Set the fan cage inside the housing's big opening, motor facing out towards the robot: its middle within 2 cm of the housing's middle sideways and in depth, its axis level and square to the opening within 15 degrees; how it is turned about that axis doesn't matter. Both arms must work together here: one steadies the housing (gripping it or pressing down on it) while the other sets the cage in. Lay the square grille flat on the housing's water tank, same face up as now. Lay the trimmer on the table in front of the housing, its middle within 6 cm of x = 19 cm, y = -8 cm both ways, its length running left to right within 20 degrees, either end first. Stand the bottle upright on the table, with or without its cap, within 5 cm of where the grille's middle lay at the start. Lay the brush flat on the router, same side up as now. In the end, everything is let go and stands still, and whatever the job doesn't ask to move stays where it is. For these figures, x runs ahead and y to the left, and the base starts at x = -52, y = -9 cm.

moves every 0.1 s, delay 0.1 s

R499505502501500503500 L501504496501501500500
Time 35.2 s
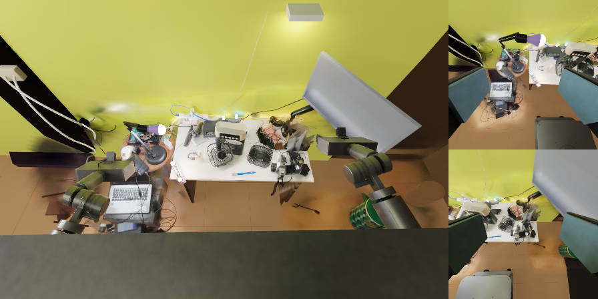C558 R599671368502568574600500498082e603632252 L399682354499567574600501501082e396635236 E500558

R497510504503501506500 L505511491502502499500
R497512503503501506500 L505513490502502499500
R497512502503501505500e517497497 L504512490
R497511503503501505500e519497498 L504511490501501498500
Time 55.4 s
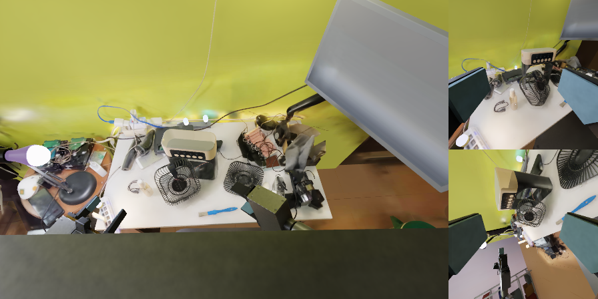C558 R510646305436547561534588468082e616629244 L421644299541514590591501458082e393606177 E500558

B519493497
B519493498
B519493498
B519494498
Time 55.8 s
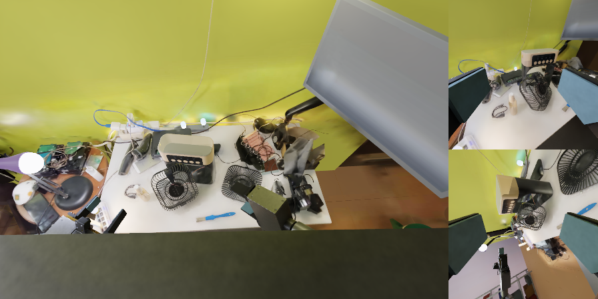C558 R509648304435547560535588469082e615631245 L420647297539514591592501460082e394608173 E500558

B518494498
B518494498
B518494498
B518493498
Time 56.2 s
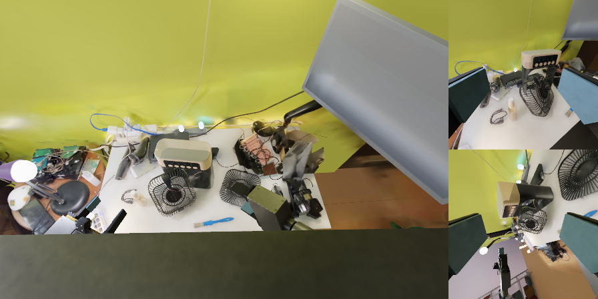C558 R510645300436547561535588468082e616628240 L421643295541514590591501459082e394605172 E500558

B518493498
B514495498
B509497499
B505498499
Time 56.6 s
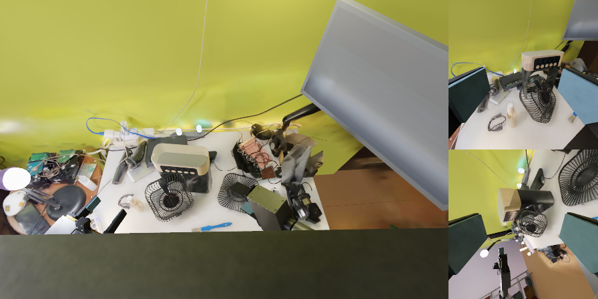C558 R509645301436547561535588468082e615628240 L420643295541514590591501459082e393605172 E500558

hold
hold
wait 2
L502503502e498503503
L509508508499501500500e496509508
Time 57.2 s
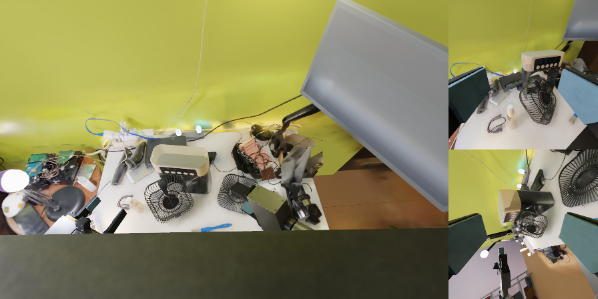C558 R512649305435547560535588468082e618632245 L423648299540514591591501460082e396610177 E500558

L518515515498502500500e493516515
L528522519496504501500e491521522
L540527519494507502500e489524529
L550532516493510505500e487525534
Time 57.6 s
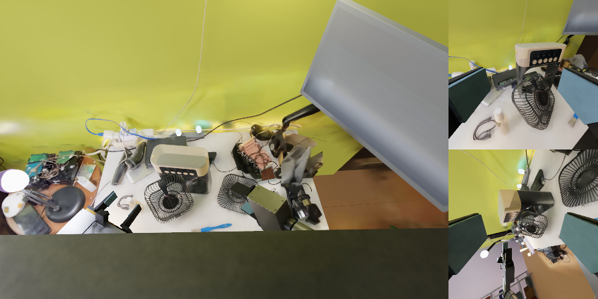C558 R512649305435547560535588468082e618632245 L432656306543520588590499456082e393616184 E500558

L559534508492514507500e487525539
L563536497491518509500e487523541
L563536486491522511500e487521544
L556536476492524514500e487517544
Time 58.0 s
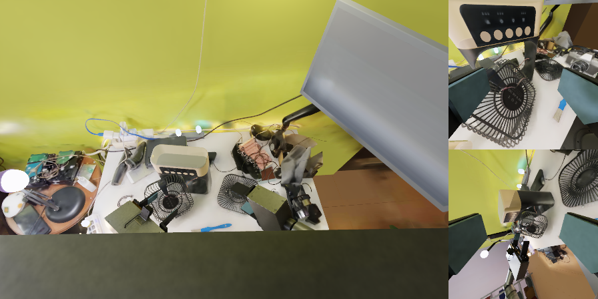C558 R512649305435547560535588468082e618632245 L458672307559538571577502436082e388626200 E500558

L547534469494524514500e490513541
L535531466495523514500e491510536
L523527468496520513500e493507530
L513519475498515510500e495504522
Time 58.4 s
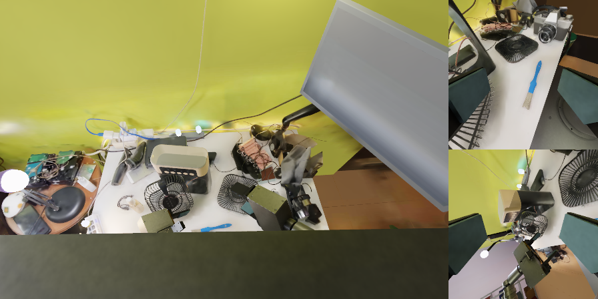C558 R512649305435547560535588468082e618632245 L477688293568558544549508413082e383631216 E500558

L506511485500509506500e497502513
L502504495500503502500e498501504
hold
hold
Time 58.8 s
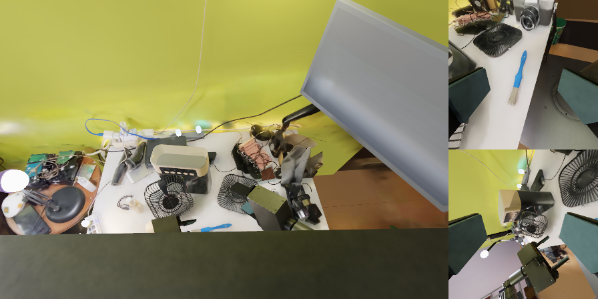C558 R512649305435547560535588468082e618632245 L479692288568564535538510408082e382633222 E500558

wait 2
L501504503499500501500e503502505
L504513512496500505500e514507515
L509519519492500509500e527511525
L514517520491501509500e533511531
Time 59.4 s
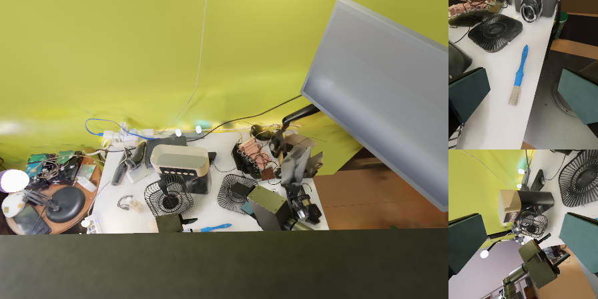C558 R512649305435547560535588468082e618632245 L479695289565568532537508408082e384634225 E500558

L515510516492502507500e530508530
L512504511495502504500e521504521
L506500505e509502508
L501499502
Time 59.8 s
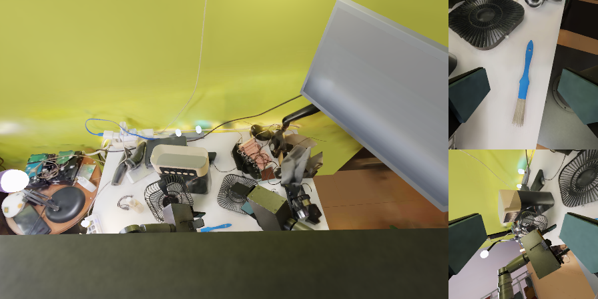C558 R512649305435547560535588468082e618632245 L485701295558578522534501406082e396637236 E500558

hold
hold
hold
L501507500500500500460
L502512500500500500460
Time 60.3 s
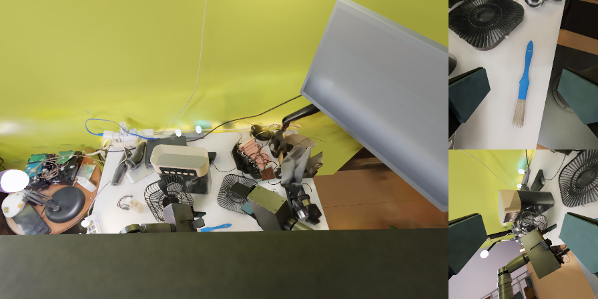C558 R512649305435547560535588468082e618632245 L485701295558578522534501406075e397637236 E500558

L502512500499500501471
L501509500500500501489e510501494
L501506501500500500494e510501492
L501506499
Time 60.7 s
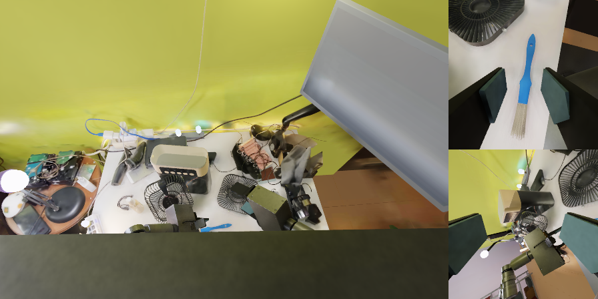C558 R512649305435547560535588468082e618632245 L486705296558579521534501406040e399637236 E500558

L500506500
L500506500
L500503500500500500461
L500501500500500500462
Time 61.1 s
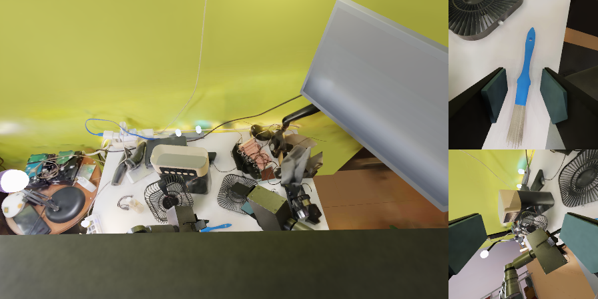C558 R512649305435547560535588468082e618632245 L486708295558579521534500406031e400638235 E500558

L500500500500500500478
L500500500500500500486
L500500500500500500486
L500500500500500500486
L500494500
L500488500
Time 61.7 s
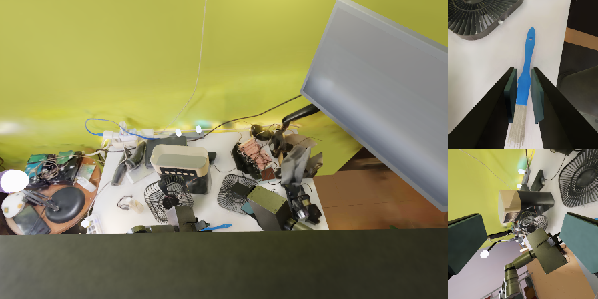C558 R512649305435547560535588468082e618632245 L486707296558579521534500406015e401638235 E500558

L500487500e504500492
L500487500e505500491
L501487500
L501487500
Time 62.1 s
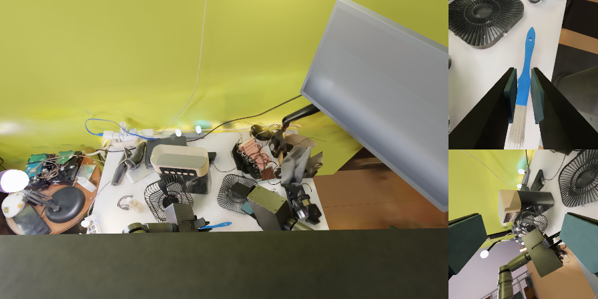C558 R512649305435547560535588468082e618632245 L486702296558579521534500406015e402638233 E500558

L500493500
hold
hold
hold
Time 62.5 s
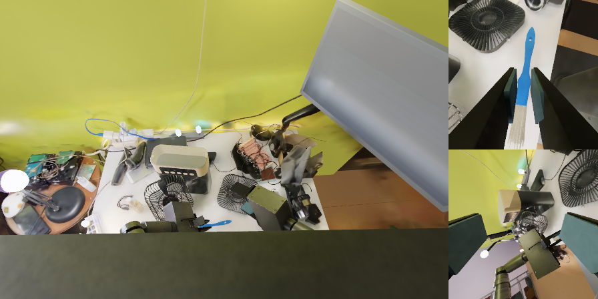C558 R512649305435547560535588468082e618632245 L486699296558579521534500406015e402638233 E500558

L500499501e500500501
L498496505499501501490e502501506
L497491510497502501490e505501513
L498484515496502501490e508501519
L498478516495504501490e510500523
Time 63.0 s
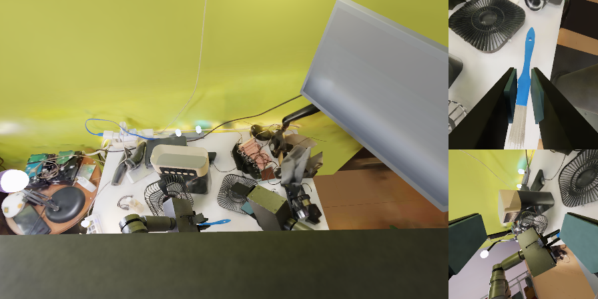C558 R512649305435547560535588468082e618632245 L485697298557581517532497405015e403638237 E500558

L499471514495506500490e511499526
L500465512495508499490e512497528
L502460509496511498490e513496530
L501457505497513497490e513494530
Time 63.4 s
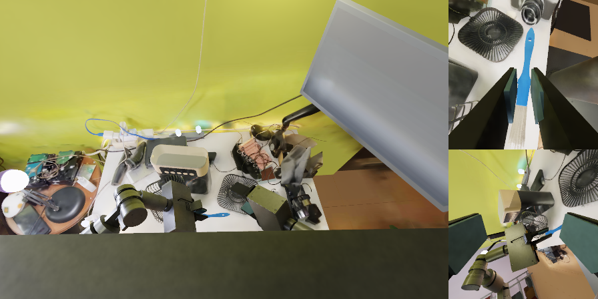C558 R512649305435547560535588468082e618632245 L484684302558582503521489403015e408637248 E500558

L500456501498515497490e513493529
L499458498499515497490e512492527
L498462496500514497490e510492524
L496468496501512498490e509493519
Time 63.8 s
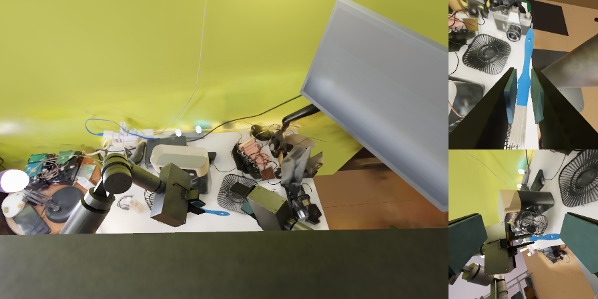C558 R512649305435547560535588468082e618632245 L483665301560579487498485401015e413634260 E500558

L496477497501510498490e507494515
L498487499501506499490e504497509
L499495500e502499503
hold
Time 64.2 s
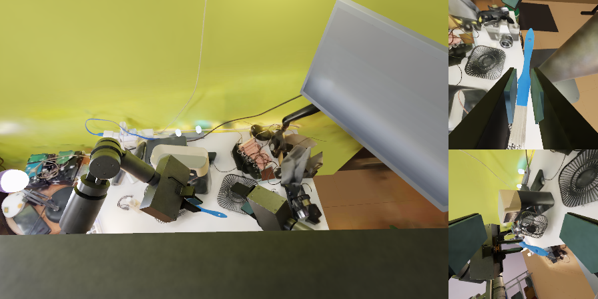C558 R512649305435547560535588468082e618632245 L482657300559578480486486402015e415632265 E500558

hold
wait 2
L495497513502498500490e499498506
L480487545506494501490e495491522
L463471576511489503490e492482538
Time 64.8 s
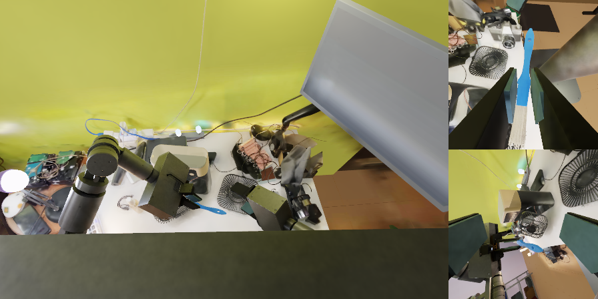C558 R512649305435547560535588468082e618632245 L480655305560578484488489401015e415630269 E500558

L452454591515485502490e490474546
L450444588515485500490e490470545
L457446570513488499490e492471538
L473462542509492498490e495481523
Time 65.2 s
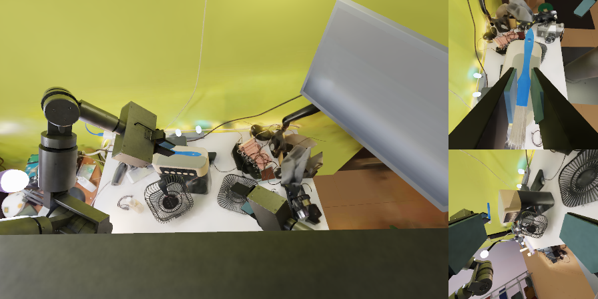C558 R512649305435547560535588468082e618632245 L460636341558580512509508401015e411621285 E500558

L490484516503497499490e498492509
L498497503
hold
hold
